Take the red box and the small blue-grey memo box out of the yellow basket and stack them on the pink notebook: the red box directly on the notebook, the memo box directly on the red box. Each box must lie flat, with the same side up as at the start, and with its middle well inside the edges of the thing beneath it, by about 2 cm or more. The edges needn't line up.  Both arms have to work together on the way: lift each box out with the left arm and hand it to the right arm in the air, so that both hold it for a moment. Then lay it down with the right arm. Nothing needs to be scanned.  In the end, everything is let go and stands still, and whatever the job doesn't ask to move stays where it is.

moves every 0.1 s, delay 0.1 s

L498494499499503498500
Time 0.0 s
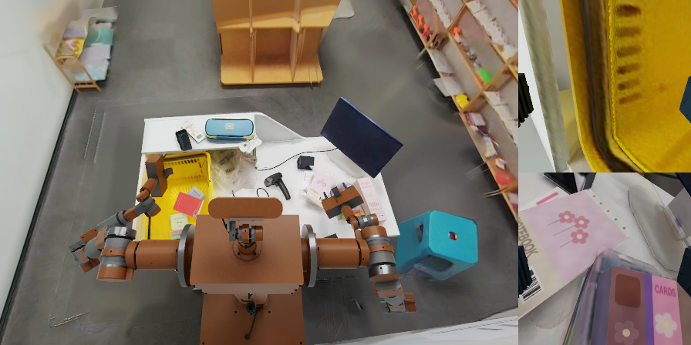C562 R595805389500564577587462531088e624787266 L399784414500561579502579439088e338768314

L495489498498505496500
L492483498497506496500
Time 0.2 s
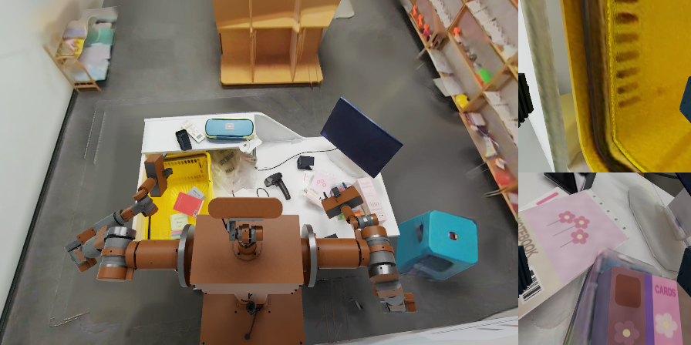C562 R595805389500564577587462531088e624787266 L400783413505562578501578438088e335764314

L491480498496508495500
L489477499496509495500
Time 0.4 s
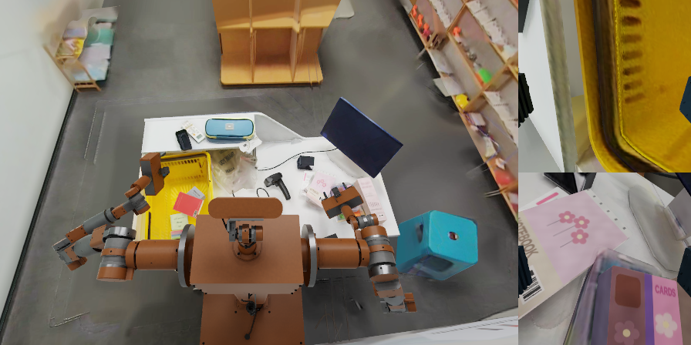C562 R595805389500564577587462531088e624787266 L399781412510564576500577436088e330759314

L488476498496509495500
L488477498496508495500
